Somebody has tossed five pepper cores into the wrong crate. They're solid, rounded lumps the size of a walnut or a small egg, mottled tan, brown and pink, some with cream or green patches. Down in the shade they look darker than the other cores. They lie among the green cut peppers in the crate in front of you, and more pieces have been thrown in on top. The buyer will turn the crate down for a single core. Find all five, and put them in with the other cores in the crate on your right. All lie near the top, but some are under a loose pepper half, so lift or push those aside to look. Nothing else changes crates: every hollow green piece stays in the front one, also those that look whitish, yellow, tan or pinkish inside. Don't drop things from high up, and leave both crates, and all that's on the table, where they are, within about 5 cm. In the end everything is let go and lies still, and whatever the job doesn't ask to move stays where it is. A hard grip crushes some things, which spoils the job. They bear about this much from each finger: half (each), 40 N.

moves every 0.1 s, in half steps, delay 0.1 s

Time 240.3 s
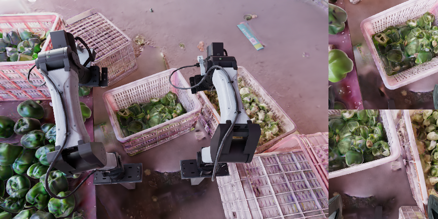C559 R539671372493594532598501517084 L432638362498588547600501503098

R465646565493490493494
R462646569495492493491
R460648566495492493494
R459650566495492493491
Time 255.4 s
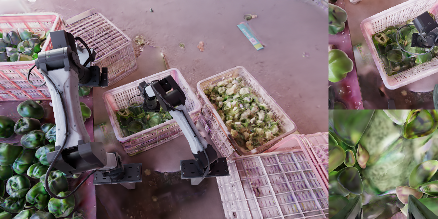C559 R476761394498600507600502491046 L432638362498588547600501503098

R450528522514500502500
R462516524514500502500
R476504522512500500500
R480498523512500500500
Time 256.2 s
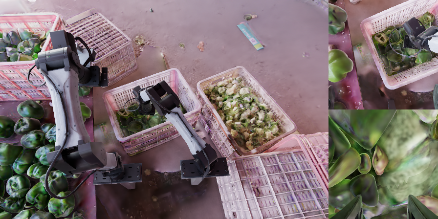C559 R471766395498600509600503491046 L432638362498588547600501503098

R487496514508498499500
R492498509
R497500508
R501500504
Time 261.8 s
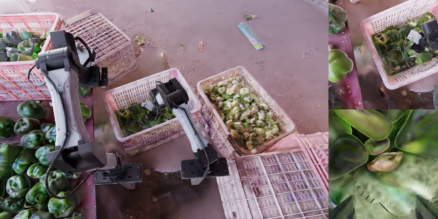C559 R477774395469595510552508585057 L432638362498588547600501503098

R479486529495608493494
R482486534495610493493
R480484533493610493495
R483490528491610492493
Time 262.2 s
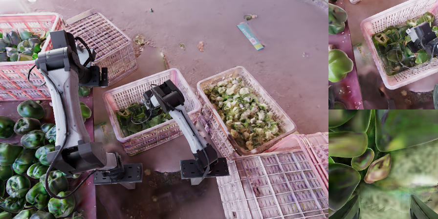C559 R473773398479596518586509550048 L432638362498588547600501503098

R494502513486610489495
R505518497480608487494
R515536480476608484500
R524546467475596482495
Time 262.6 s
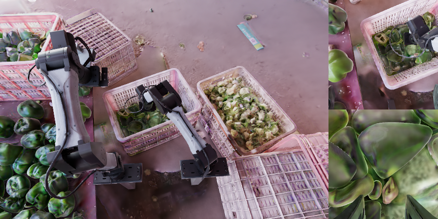C559 R468768404488597521599512502040 L432638362498588547600501503098

R529546462475584482500
R528542464481564483500
R525536470485548483500
R525534472490530484500
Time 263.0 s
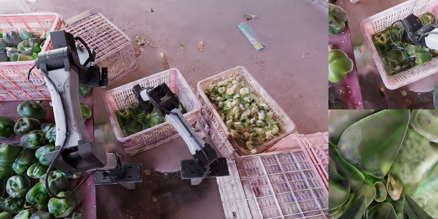C559 R468770403496599515594509467038 L432638362498588547600501503098

R520532475492516485500
R520532475494508487500
R518532479496504487500
R515532480498504488500
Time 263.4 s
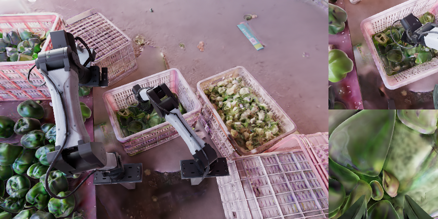C559 R469770402499599513592506461038 L432638362498588547600501503098

R513528484498502489500
R508518489497500493500
R504504501
R501496506
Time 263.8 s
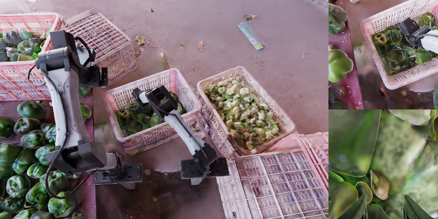C559 R471774399504599511592501460038 L432638362498588547600501503098

R499496506
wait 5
R500504500
R502510500
R502512500
R502520498
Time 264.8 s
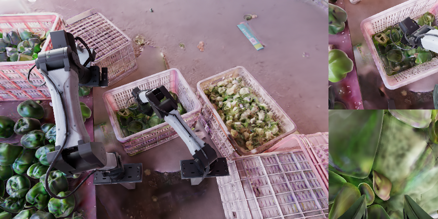C559 R470774400503599512592501460038 L432638362498588547600501503098

R503524496
R502526498
R502524502
R499522504
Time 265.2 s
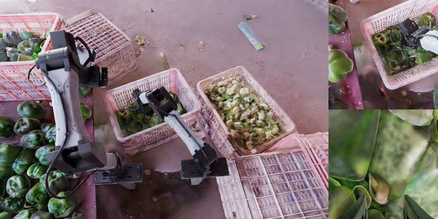C559 R471777399504599511592500460038 L432638362498588547600501503098

R499518506
R501520506
R501522504
R501520504
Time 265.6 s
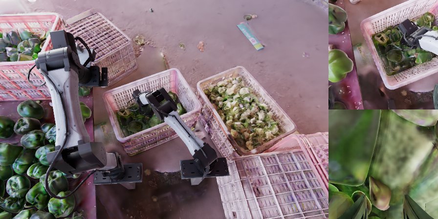C559 R471779399504599511592501460038 L432638362498588547600501503098

R503522505
R506524503
R506522501
R507520497
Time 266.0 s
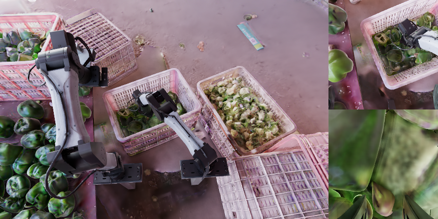C559 R470780400503599512592502460037 L432638362498588547600501503098

R507518497
R507518495
R507518495
R507518495
R505516495
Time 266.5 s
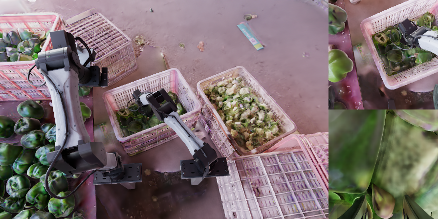C559 R471780401503599512592502460037 L432638362498588547600501503098

R505514493
R505512493
R505508493
R505506493
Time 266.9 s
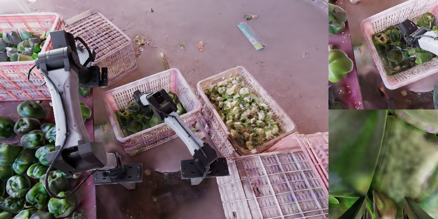C559 R471781401503599513592502461037 L432638362498588547600501503098

R503506492
R503504492
R505504493
R503504492
R503504492
R503504492
R503504492
R503504492
R503504492
R500500500500500500500
hold
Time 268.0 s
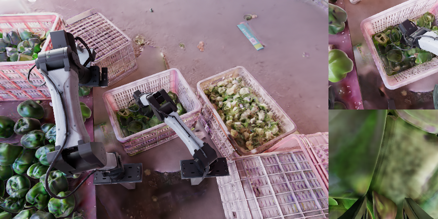C559 R471782401503599513592502461037 L432638362498588547600501503098

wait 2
R500500500500500500495
R500500500500500500495
R500500500500500500490
R498498500500500500490
R496498499500500500490
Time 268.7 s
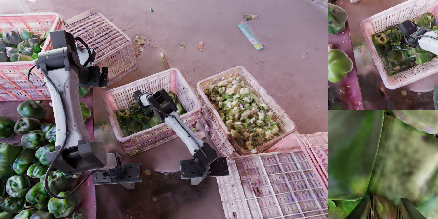C559 R471782401503599512592502461025 L432638362498588547600501503098

R494496499500500500490
R496496501500500500490
R498496502500500500490
R497496504500500500495
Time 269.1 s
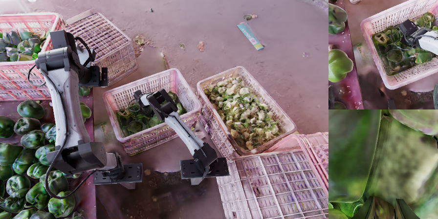C559 R472782401503599512592502461021 L432638362498588547600501503098

R497496504502500500495
R497496504502500500495
R497496504502500500505
R497496504
R497496504
R497496504
R497496504
R497496504
R497496504
R497496504
R497496504
R499496504
R497496504
R497496504
R499496504
R497496504
R498496502
R497496504
R498496502
R498496502
R498498502
R500496502
R500496502
R498496502
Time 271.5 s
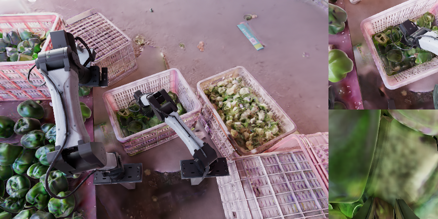C559 R472783401503599513592502461021 L432638362498588547600501503098

R498496502
R500496502
R498490502
R498484500
R496466499
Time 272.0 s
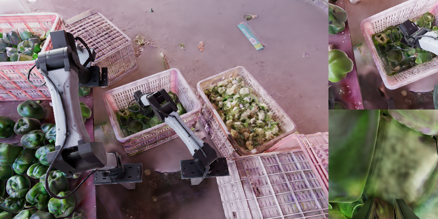C559 R472782400504599512592502461021 L432638362498588547600501503098

R494446499
R489424504
R482404513505500505500
R478406523507502507500
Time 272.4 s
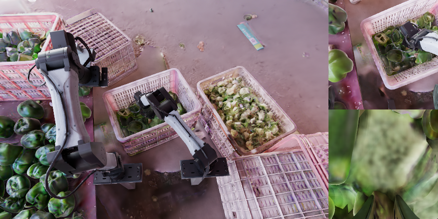C559 R473777396506599509592498462021 L432638362498588547600501503098

R480420523507502507500
R485448518505502505500
R490468511
R492476511
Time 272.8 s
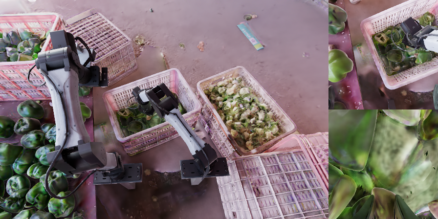C559 R472770398504599511592500462021 L432638362498588547600501503098

R490476512
R489474514
R489474514
R489474516
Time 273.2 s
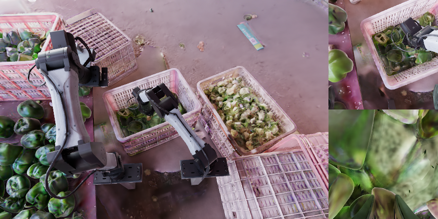C559 R472770397505599511592500462021 L432638362498588547600501503098

R489476516503502505500
R489482514
R492490511
R495496507
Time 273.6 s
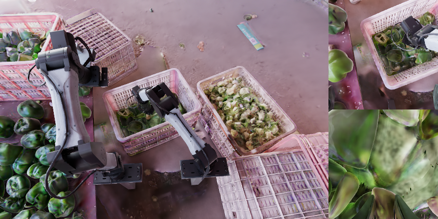C559 R471768398504599512592501461021 L432638362498588547600501503098

R497498506
R497498504
hold
hold
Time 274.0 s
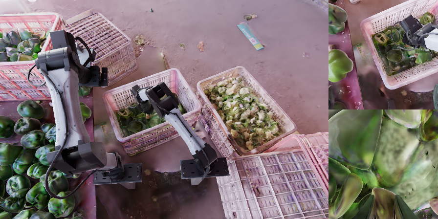C559 R471767399503599512592502461021 L432638362498588547600501503098

hold
R504488499
R510476500500502500500
R531440497500504500500
R552414492498506500500
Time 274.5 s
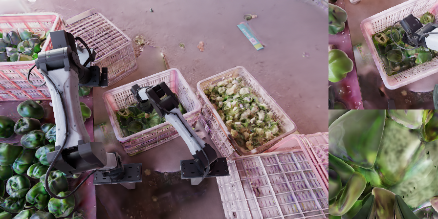C559 R471763399502599513592503461020 L432638362498588547600501503098

R583390492496510499500
R602378499498512500500
R621384492494512499500
R630394485492508497500
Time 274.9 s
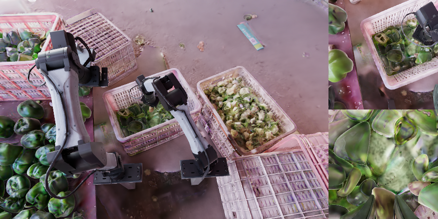C559 R483741401501599515588506453020 L432638362498588547600501503098

R640412477490512496500
R645424472486516498500
R653436469486520500500
R655442469484522499500
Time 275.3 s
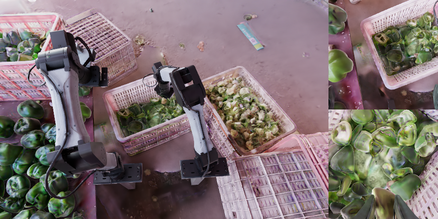C559 R506723402501599514581507442020 L432638362498588547600501503098

R660454466484520499500
R660460466484518501500
R660472462484518501500
R662480462483518503500
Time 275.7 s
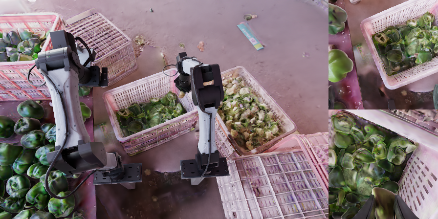C559 R533712402502599511569507428020 L432638362498588547600501503098

R658496464483520503500
R653506469483520505500
R631518479487520506500
R614536487489518506500
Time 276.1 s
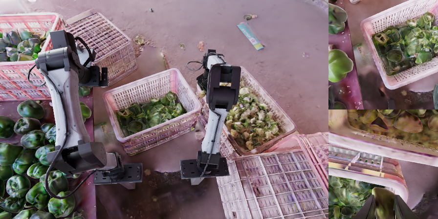C559 R561707399503600508555505416020 L432638362498588547600501503098

R588570484487508506500
R574594482483502507500
R561608486487498506500
R558610495491498505500
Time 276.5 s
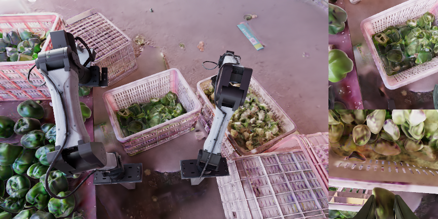C559 R575714396502600503547502412020 L432638362498588547600501503098

R548618502
R541624507500496502500
R531622509502496502500
R525616510502498500500
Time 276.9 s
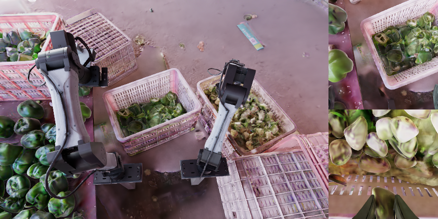C559 R582727396500600500545500411020 L432638362498588547600501503098

R515598507
R512582504
R508562501
R507552497
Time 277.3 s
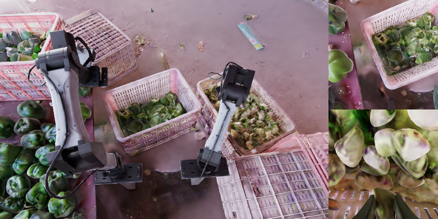C559 R583734397501600501545501411020 L432638362498588547600501503098

R505548495
R504548490
R502548490495496503500
R502548490495496503500
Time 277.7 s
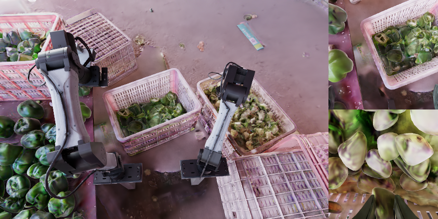C559 R584735398501600502545502411020 L432638362498588547600501503098

R500542490495496503500
R501524496
R500506500
hold
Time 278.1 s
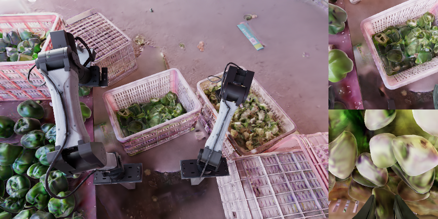C559 R584740397500600501546501411020 L432638362498588547600501503098

hold
hold
R499500496
R499500496
R499500496
R499500496
hold
hold
R499500496
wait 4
R498500498500500500517
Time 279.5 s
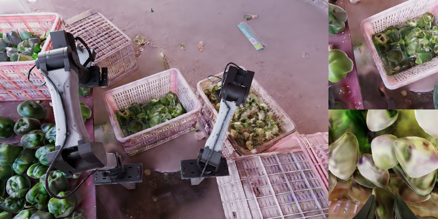C559 R584741397500600501547501412020 L432638362498588547600501503098

R500498500500500500517
R500498500500500500511
R502496502
R502496502
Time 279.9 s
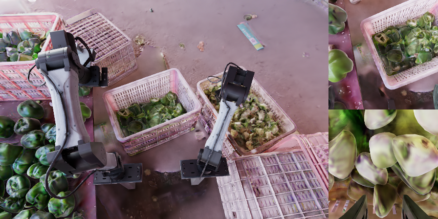C559 R584741396499600500547500412036 L432638362498588547600501503098

R501496504
R502488502
R502480502
R498456502
R494432501
R472400497500492498500
R452378498502484498500
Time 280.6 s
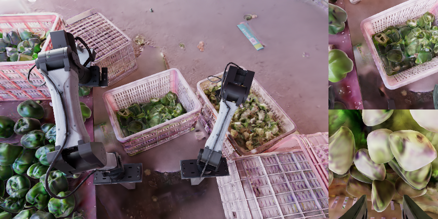C559 R583737395499600500547500412036 L432638362498588547600501503098

R413376489500476500500
R374390479496468501500
R346426472489446502516
R341454469488428502516
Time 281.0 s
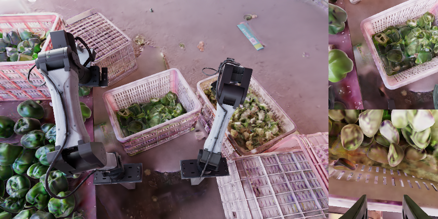C559 R568719396500600502559502420044 L432638362498588547600501503098

R341484471488418502524
R341502471488412500516
R342518474490412500522
R344530476492414501515
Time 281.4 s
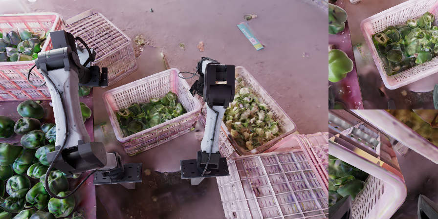C559 R541720392499600496588499453074 L432638362498588547600501503098

R356550474492416501521
R367570472492418501514
R388588469492428499510
R402592469494438501500
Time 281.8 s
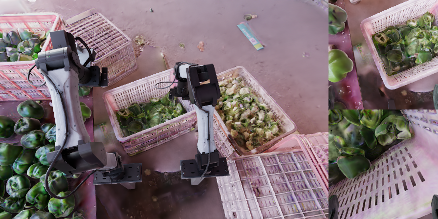C559 R519727387502600491600498493095 L432638362498588547600501503098

R415592474498446502500
R421594475500450502500
R426598471502452502500
R430600470502454502500
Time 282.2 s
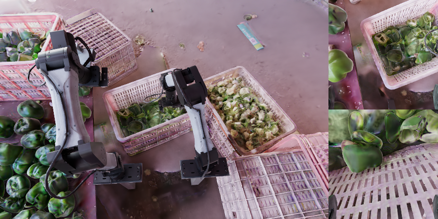C559 R506740382504599489598498519097 L432638362498588547600501503098

R444590472502460502500
R453578480502466502500
R468558486504476503500
R475544492504482503500
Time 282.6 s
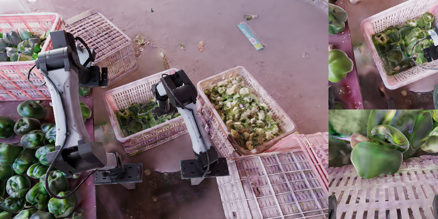C559 R499752377506599488593499536097 L432638362498588547600501503098

R484528497504488503500
R488522496502492500500
R493518495500494500500
R493518493
